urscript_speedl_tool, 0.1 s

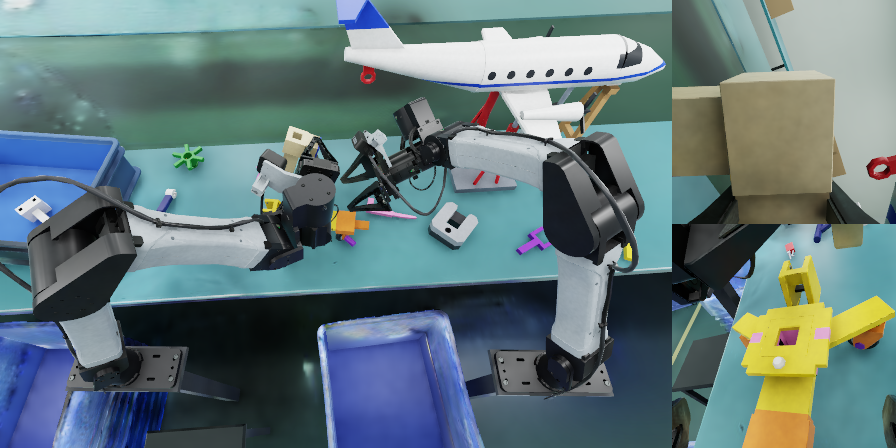R 26 589 411, -89 37 -27, -14 35 93, 97. L -46 501 444, -4 4 100, 34 -94 5, 34. Camera 714, -1 87 49, 100 1 0

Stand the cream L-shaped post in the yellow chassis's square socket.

speedl(in_tool([0.000, 0.000, 0.000, 0.00, 0.00, 0.00]), a=5) # right
rq_move(0) # right
speedl(in_tool([-0.033, 0.003, -0.109, -0.08, 0.04, -0.61]), a=5) # left
rq_move(198) # left
